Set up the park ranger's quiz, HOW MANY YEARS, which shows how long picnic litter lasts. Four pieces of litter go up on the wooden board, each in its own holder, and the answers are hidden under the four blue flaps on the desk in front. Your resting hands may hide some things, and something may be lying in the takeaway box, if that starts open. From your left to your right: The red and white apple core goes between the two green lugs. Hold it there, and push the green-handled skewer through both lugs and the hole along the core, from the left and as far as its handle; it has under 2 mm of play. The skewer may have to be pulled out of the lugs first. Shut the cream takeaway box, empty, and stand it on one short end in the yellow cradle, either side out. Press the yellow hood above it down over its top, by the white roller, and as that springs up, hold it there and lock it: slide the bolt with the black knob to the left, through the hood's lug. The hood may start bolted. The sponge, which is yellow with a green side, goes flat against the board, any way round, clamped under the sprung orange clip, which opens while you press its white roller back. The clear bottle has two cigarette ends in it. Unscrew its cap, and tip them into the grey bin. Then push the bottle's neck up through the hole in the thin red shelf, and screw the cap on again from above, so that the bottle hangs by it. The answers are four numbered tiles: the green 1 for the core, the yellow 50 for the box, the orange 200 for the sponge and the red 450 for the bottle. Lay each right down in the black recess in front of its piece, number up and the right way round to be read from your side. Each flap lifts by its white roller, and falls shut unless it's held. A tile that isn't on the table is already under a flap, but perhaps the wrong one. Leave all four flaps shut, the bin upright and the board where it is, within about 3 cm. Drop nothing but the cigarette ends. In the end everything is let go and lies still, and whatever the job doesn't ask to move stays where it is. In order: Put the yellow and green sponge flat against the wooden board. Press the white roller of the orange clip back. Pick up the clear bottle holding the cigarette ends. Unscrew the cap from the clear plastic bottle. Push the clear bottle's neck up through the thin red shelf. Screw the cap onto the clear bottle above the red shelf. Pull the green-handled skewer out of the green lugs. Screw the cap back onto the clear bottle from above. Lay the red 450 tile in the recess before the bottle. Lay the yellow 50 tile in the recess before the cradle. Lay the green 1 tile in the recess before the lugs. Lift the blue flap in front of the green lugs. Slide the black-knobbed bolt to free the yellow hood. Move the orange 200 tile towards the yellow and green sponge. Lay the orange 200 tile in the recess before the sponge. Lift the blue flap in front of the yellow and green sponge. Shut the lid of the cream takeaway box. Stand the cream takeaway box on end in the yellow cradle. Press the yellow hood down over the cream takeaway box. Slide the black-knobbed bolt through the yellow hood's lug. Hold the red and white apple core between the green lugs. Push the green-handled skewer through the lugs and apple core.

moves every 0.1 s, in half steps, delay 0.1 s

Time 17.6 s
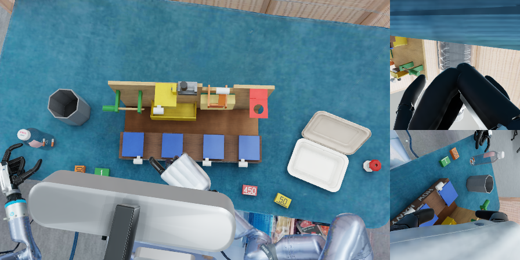C580 R476710261433571521443432546061e579679217 L367759275561500579421500561074e374691201

L523498529
L516498522
L513500518
L510500515
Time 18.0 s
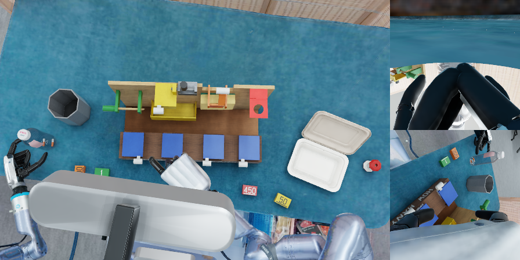C580 R476710261433571521443432546061e579679217 L371759280561500579421500561074e374691203

L508500513
L506500509
L507500507500500500496
L507500509
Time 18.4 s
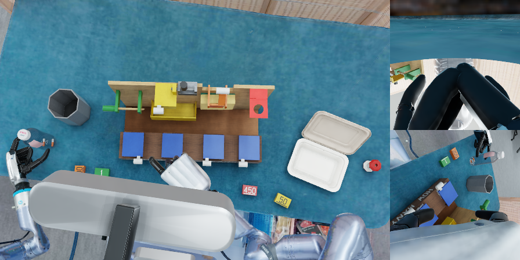C580 R476710261433571521443432546061e579679217 L373759283561500579421500561074e374692205

L510500511
L505500507
L503502504500498500470
L500502500500498500470
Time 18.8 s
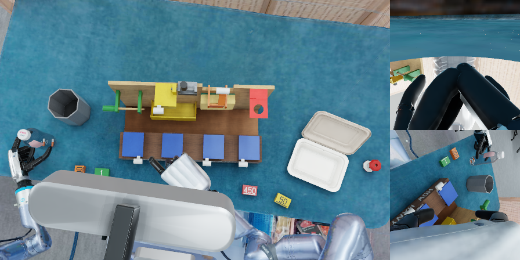C580 R476710261433571521443432546061e579679217 L374759284561500579421500561064e375692206

L502500500500500500490
L500500500500500500495
L500500500500500500495
L500500500500500500495
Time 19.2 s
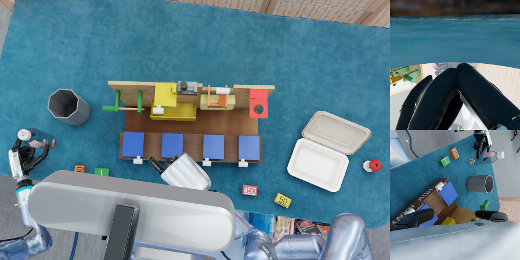C580 R476710261433571521443432546061e578680217 L374759284561500579421500561053e374691206

L500500500500500500505
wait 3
R480502513 L500476500
R460502527 L502452500
R446500533 L525448494500510512500
R445500535 L555458491500518524500
R454500529 L589464488501526530500
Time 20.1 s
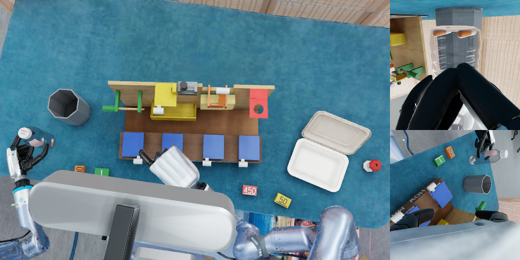C580 R468711266433571521442432546061e573682221 L379751284565505576424495565053e370686206

R467500521 L605464488499532535500
R483500511 L614464488500534536500
R494500503 L612464489502534538500
L614466488500534536500
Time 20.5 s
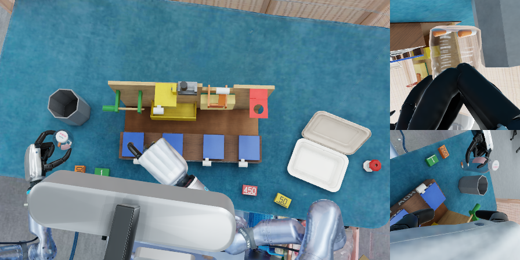C580 R463710270432571521443432545061e568684224 L401745281576526560445478580052e369683209

L614466490500534536500
L608466491501532532500
L600468490501528530500
L582474491500524524500
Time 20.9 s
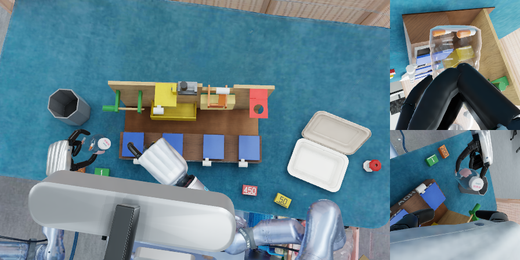C580 R463711270433571521443432546061e568685224 L423739279577549541473466590052e369682215

L570476493499520518500
L550484494499514516500
L540488496500510510500
L520496499499506504500
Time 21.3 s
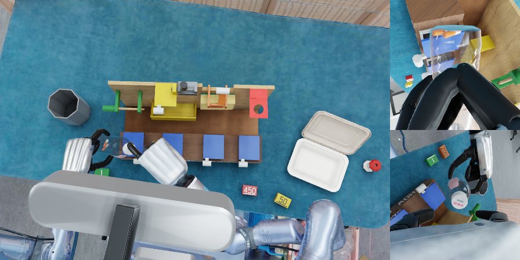C580 R463711270433571521443432546061e568685224 L436735277574560531491464593052e371681221

L508498501
hold
hold
hold
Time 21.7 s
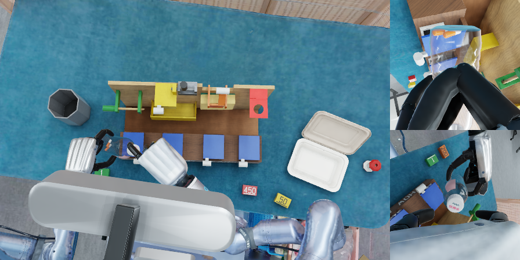C580 R463711270433571521443432546061e567685224 L438735277574561529493465593052e371681222

R485516504502500500493
R471530507502502500493
R478522503
R485516504500500502496
R483518507500500500495
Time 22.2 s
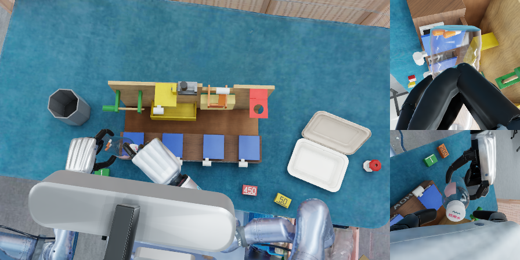C580 R459715271433571522443432545052e563689225 L438735277574561529493465593052e371681222

R488514504500500500473
R496502501500500500476
R502500502502500500494
hold
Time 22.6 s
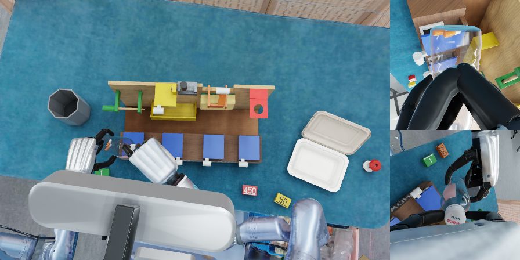C580 R457717272433571522443432545029e561690225 L438735277574561529493465593052e371681222

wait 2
R502500500500500500506
hold
R500500500510490496500 L498500500490510504500
R500500500519480493500 L498500502481520507500
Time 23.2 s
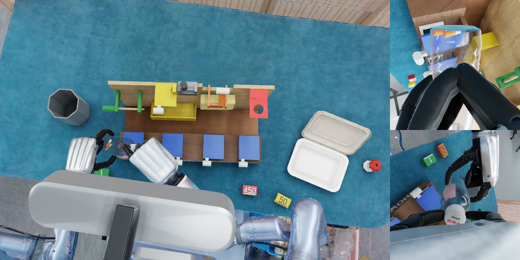C580 R457717271432570522442431544029e561689226 L438735277574561527494466594052e371679223

R502500502525476490500 L498500502477524510500
R502502500525476490500 L498500502477524510500
R500502502525476490500 L498500502477526510500
R500502502525476492500 L499502504477526510500
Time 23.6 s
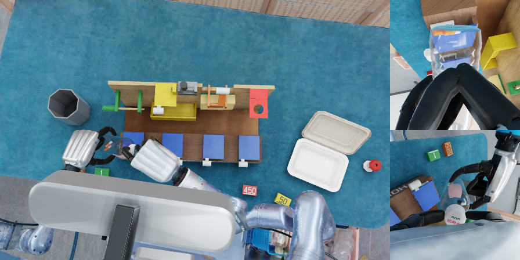C580 R457716271432570521433429522029e561683230 L438734277574567505511481598052e369661232

R502500502525476492500 L499502504477526510500
R502500500525476490500 L498500502480526511500
R500500502525476490500 L498500502480526511500
R500500502525476492500 L498502502477526510500
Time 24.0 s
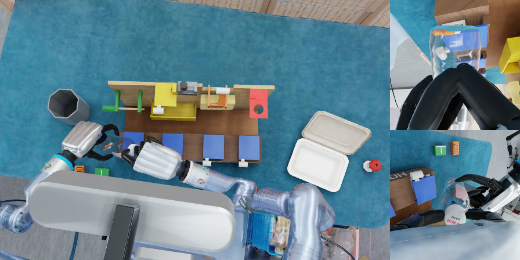C580 R457716271432571521427431498029e559678235 L438734278569569480529499596052e373641239

R506496499523480492500 L498502502489516508500
R510490498517484493500 L498502502499508506500
R510488496510490496500
R510488498506496499500
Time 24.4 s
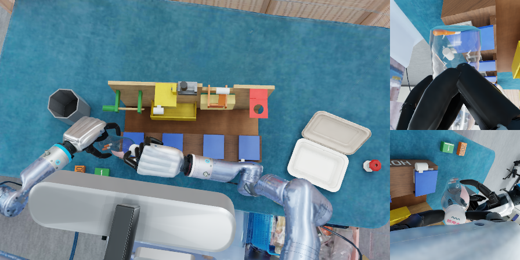C580 R459715271433571522426436479029e556674238 L438734278564570469537507593052e376633240

R510488496
R510488496
R510490496500498500500
R508494499
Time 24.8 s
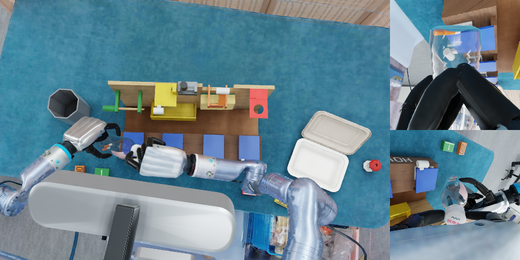C580 R460713270433571522426437477029e557672238 L438735278564570469537507592052e376633240

R504498499
hold
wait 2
R510518502494510491500 L478492512507498505500
R520532509487520482500 L457486523511498508500
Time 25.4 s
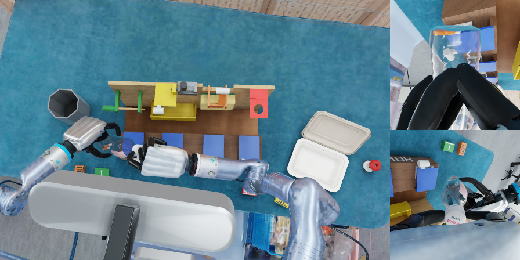C580 R461713271434571523425438477029e559670238 L438734279563571469538507592052e376633240

R528548512476528473500 L422478534519494515500
R530556513473534470500 L401472540524494523500
R532560511471534468500 L391474552528494526500
R532558509469534468500 L390478558529496528500
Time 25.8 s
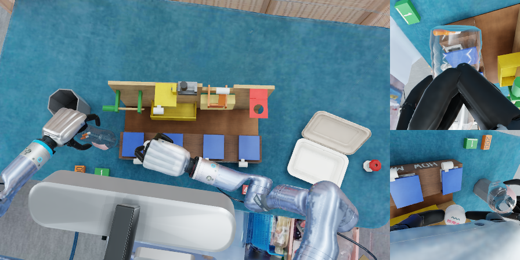C580 R466721274451584524414450500029e565666236 L425731285556580479535499594052e375628236

R526548508474530474500 L393490563526496526500
R516538501477524479500 L396500571526496526500
R517536503479522481500 L400510570524498527500
R515534504481522483500 L401514568522498527500
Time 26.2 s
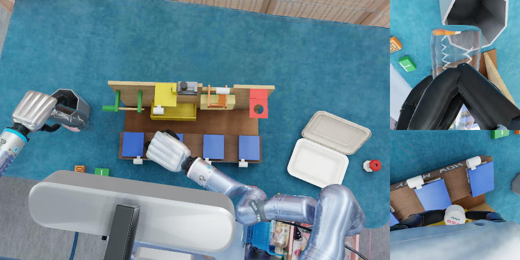C580 R473732277475595517408471528029e568664234 L403728299539592498535487593052e373629233

R515534508483522480500 L401514568523496529500
R513536506481522481500 L401512568523496529500
R511538506483520482500 L407504563522496527500
R513544506485518482500 L414500558522496527500
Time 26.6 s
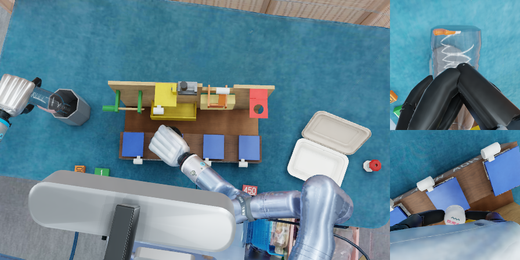C580 R478741279493600505413492548029e559659240 L379730315515597517538478590052e371639236

R507544503492510489500 L443496539518496527500
R500540500 L467492521517496528500
R500532498 L495486507514498526500
R502526498 L509484494515498528500
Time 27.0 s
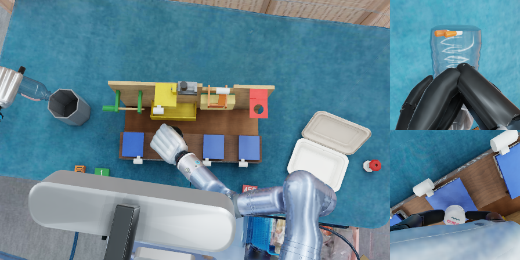C580 R479748280500600501415499553029e553660243 L369729323495595529541475588052e371645237

R498514498498500500514 L519484491515498530500
R500506498498500500511 L519482493515498530500
R500502498498500500515 L523486492515500528500
R500500498500500500515 L525486490515500530500
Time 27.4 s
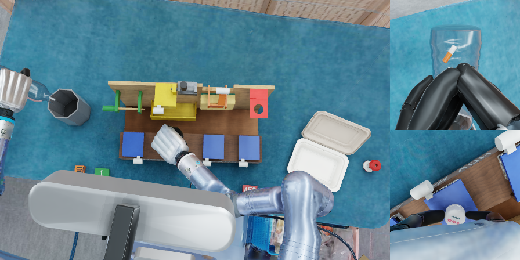C580 R479751280500600500416500553033e552662242 L371725322469586540548478585052e371647238

R500480500500500500509 L528490487515498530500
R498460500 L528492487515498528500
R496452503 L530492487515500530500
R496460501 L530492487515500530500
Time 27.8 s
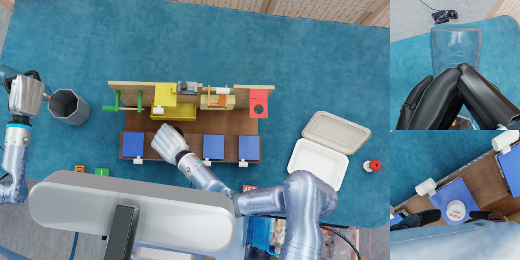C580 R480747280500600500416500554041e553658243 L376722320449571549553481582052e373655240

R498478500 L534494485513500530500
R498492498 L536492484513498530500
L538494484515500530500
L536494482515500530500
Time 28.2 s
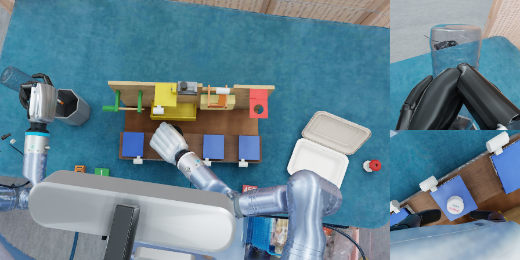C580 R479743280500600500416500554041e553654243 L383720317433550556557487581052e377665242

L538498482515500532500
L540500484515500532500
L540502484513500530500
L538502484513500530500
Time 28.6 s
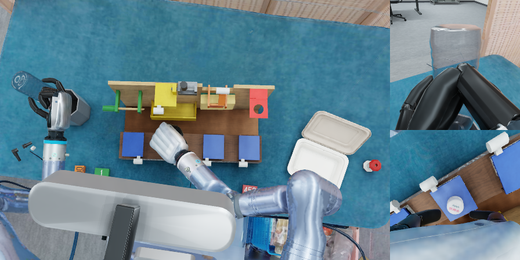C580 R479743280500600500416500554041e553654243 L391719314424525559560493580052e383676243

L530502487512500522500
L523504490508502515500
L509500494503500508500
L504500497
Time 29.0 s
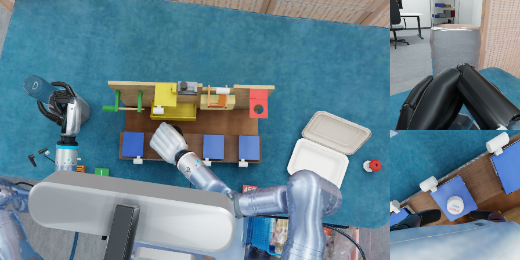C580 R479743280500600500416500553041e553654243 L396719312421509561561497579052e387683243

hold
hold
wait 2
R516494501502512510505 L483492505496500486500
R531486503501524520505 L467484511490500473500
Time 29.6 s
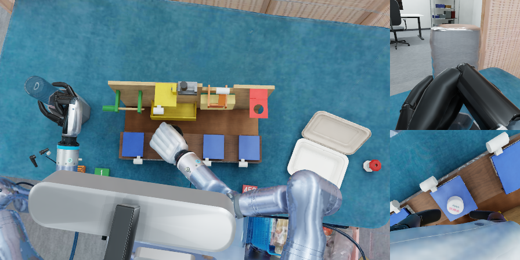C580 R480742280498600501416498555042e554655242 L396719312422511561561496579052e387681243

R544480507497532531508 L456476515484500462500
R544470511494532539507 L452476516479500455500
R549468517490530542508 L489488496480500452500
R549470519489528544507 L528502471484500452500
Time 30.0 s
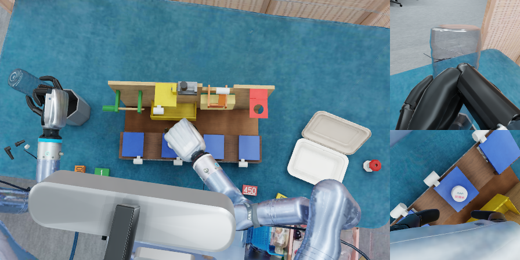C580 R486738281479598500429484569046e564661237 L390716314429538559560489579052e379669244

R551478512491528544508 L560514456484504448500
R556488507493528544506 L563510452486504448500
R553488500497530543507 L567510451486506448500
R550486494502532540507 L565510449486506448500
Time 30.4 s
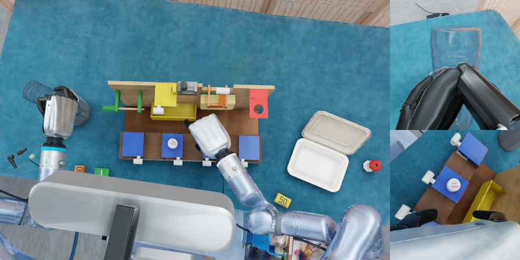C580 R496733284447585501453469583052e579667223 L400717307450567554555476580052e376664242

R549474488501532542508 L563512450486506448500
R554468485497530545506 L563514452486508450500
R562464480489524546508 L568518453484510450500
R566470471483516545507 L570520453484512450500
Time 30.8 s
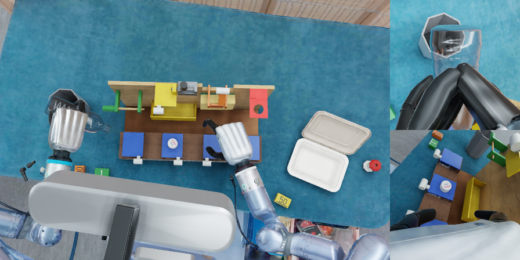C580 R507726281422560515488461591058e586676205 L415720296487587547546463581052e373665238

R572478466482512543508 L574520456482516452500
R573488462480510542507 L578524457479518455500
R568496459484512543508 L585522462477520457500
R562498454491514546507 L592524465475520457500
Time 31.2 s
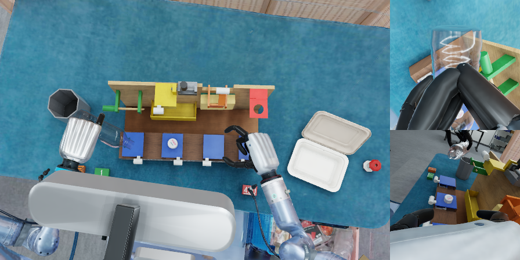C580 R520720274406530517508472596064e592670191 L432724287525591534541459581052e372665237

R547504454495512547508 L605518469475520459500
R534504460499512547507 L617516473475518459500
R523510466500510540507 L625512472475514457500
R516512473500508536505 L627508472475510457500
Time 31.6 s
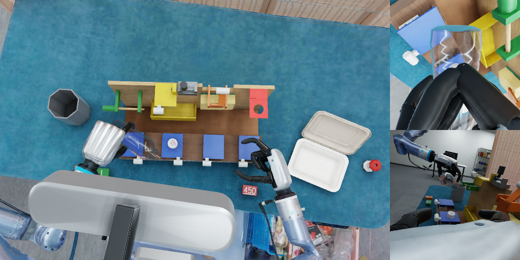C580 R528719266403495524525481595070e592673182 L454727281556582513539461584052e376668240

R511512482500506526505 L629506470473508456500
R508510487499504518505 L629504468471508456500
R505506491500502510500 L629502470467512459500
R501504496 L627498472465514459500
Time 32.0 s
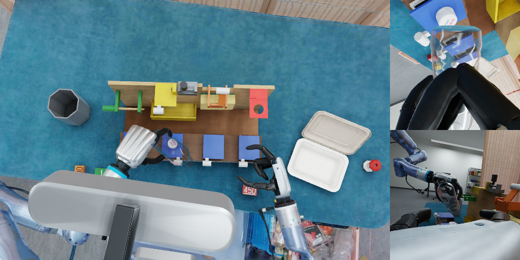C580 R531721262406478528531487594072e590679180 L480728275579561494532468589052e386679244

L618496475468512465500
L612496476469510468500
L594496479474506474500
L578498480478504479500
